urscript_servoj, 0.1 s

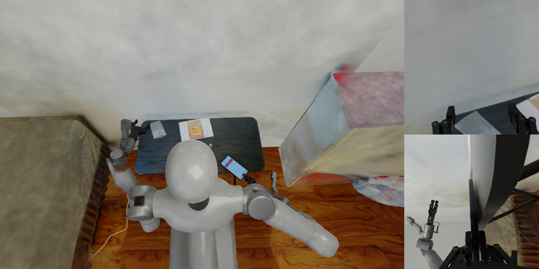R joints -50 56 -12 -88 106 18 65, 212 -258 9, 68 73 -1, 0 -1 -100, 9. L joints 4 11 -31 -126 -2 49 -47, 461 324 226, 93 -25 -26, -26 -97 3, 70. Camera -146 -24 1228, 47 1 -88, -1 -100 -2
servoj([-0.8658, 0.9704, -0.2012, -1.5337, 1.8485, 0.3131, 1.1304]) # right
rq_move(223) # right
servoj([0.0635, 0.1885, -0.5358, -2.1959, -0.0316, 0.8630, -0.8273]) # left
rq_move(0) # left

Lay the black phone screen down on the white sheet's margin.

servoj([-0.9767, 1.0144, -0.1169, -1.6451, 1.8671, 0.2145, 1.0956]) # right
rq_move(255) # right
